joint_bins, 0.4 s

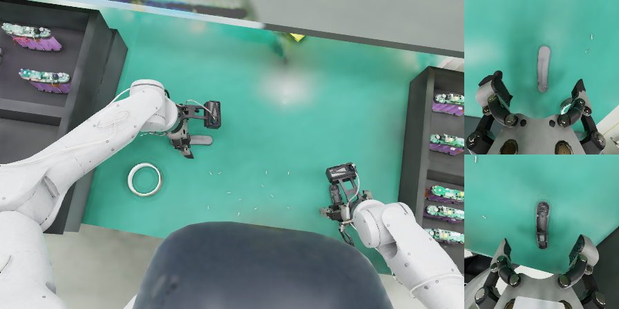R joints -74 -31 47 -111 -39 18 58, 318 -263 46, 24 11 -97, 41 -91 0, 121. L joints 33 -55 -17 -71 46 -41 -47, 445 177 53, 6 -28 -96, -98 -21 0, 121. Camera 183 18 1068, 22 3 -98, 16 -99 0

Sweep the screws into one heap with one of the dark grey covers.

128 128 128 128 128 128 128 255 124 128 136 129 129 129 133 255
